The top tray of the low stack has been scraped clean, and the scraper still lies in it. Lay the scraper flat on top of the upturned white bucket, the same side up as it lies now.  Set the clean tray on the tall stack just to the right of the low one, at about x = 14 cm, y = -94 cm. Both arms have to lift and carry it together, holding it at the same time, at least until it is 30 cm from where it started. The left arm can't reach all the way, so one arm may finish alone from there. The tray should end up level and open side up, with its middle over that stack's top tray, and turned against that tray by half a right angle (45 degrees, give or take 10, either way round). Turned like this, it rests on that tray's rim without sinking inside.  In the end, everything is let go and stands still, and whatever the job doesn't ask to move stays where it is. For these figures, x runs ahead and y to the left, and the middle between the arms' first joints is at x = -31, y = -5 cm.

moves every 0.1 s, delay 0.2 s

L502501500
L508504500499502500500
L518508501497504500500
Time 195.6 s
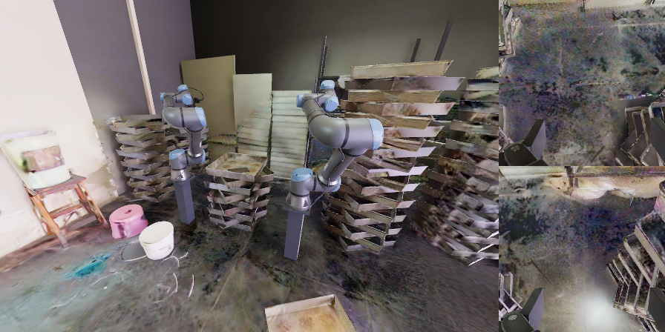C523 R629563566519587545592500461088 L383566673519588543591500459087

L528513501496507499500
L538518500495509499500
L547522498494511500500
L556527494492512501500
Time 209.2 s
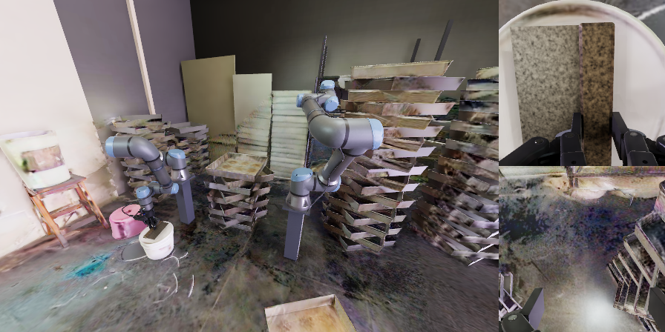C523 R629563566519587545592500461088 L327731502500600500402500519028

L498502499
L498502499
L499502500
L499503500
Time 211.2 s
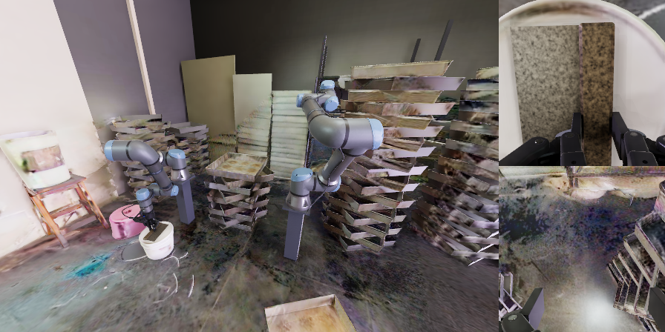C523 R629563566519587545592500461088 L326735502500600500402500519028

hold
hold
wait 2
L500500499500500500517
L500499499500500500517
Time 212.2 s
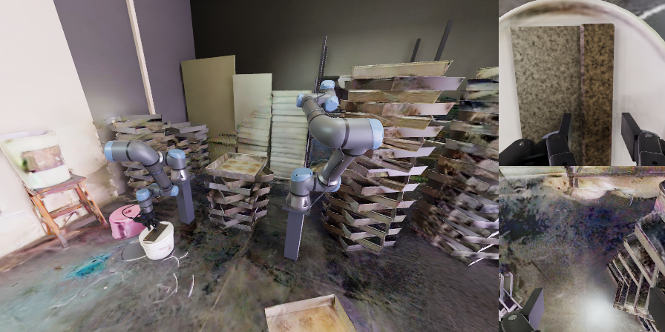C523 R629563566519587545592500461088 L326735502500600500402500519045

L521468499500493500500
L536461500500488500500
L549458502500484501500
L549460504500484501500
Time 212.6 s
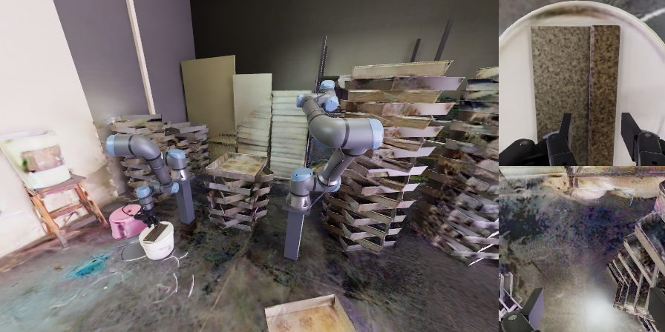C523 R629563566519587545592500461088 L333725502500600500401500511045

L550461507500483500500
L549460509500482500500
L549461512500482499500
L548461513500482500500
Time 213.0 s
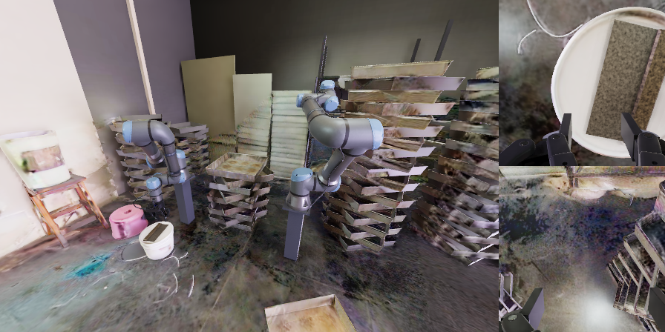C523 R629563566519587545592500461088 L349713503500600500400500492045

L547461515500483499500
L547460516500483498500
L546461519501484497500
L546461520501484496500
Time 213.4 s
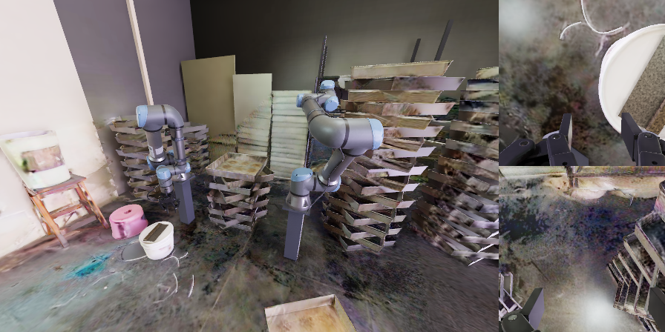C523 R629563566519587545592500461088 L369696509501600500405501467045

L546461521502484496500
L545461522502485496500
L545461523502485495500
L545461524502485495500
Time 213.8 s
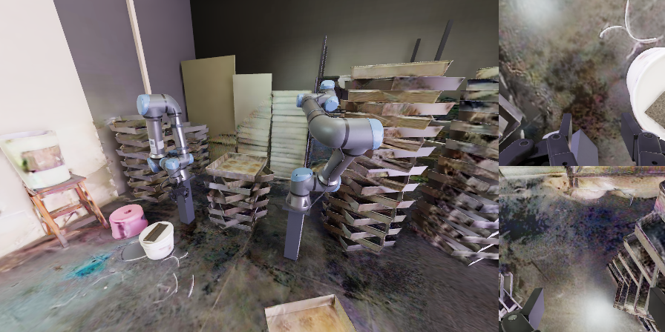C523 R629563566519587545592500461088 L385682516505600503414506449045

L545461524503485495500
L545460525504486496500
L543461526504486496500
L542461528504486496500
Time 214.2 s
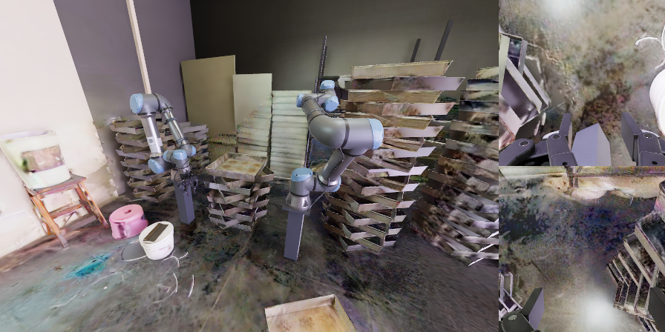C523 R629563566519587545592500461088 L400670524510599507424512436045

L541461529504485497500
L540460530504485497500
L539461532503485498500
L537461534503486498500
